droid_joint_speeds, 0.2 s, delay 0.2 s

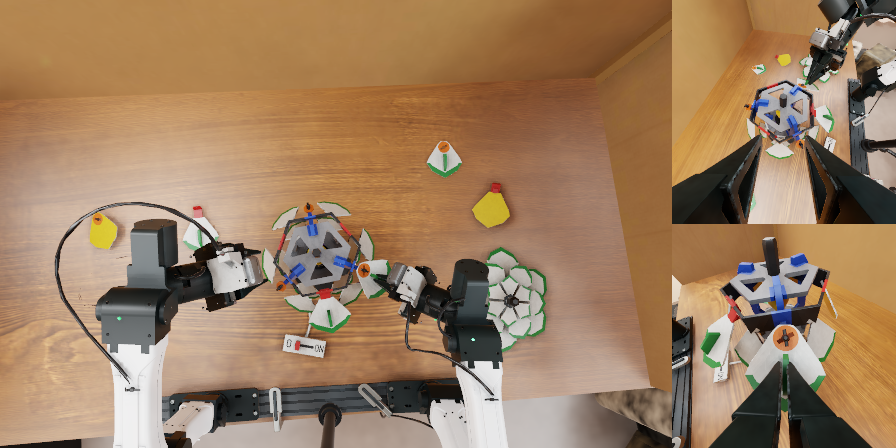R joints -3 67 46 -36 -53 -43, 270 -130 197, 39 78 -49, 86 -49 -9, 5. L joints -6 90 103 -83 47 63, 300 97 330, 18 -74 -65, -97 -23 0, 44. Camera 271 -28 1115, 12 -2 -99, -4 -100 1

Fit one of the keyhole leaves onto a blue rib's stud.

[-0.05, 0.29, 0.25, -0.33, -0.09, -0.41, 1.00, 0.00, 0.00, 0.00, 0.00, 0.00, 0.00, 0.55]
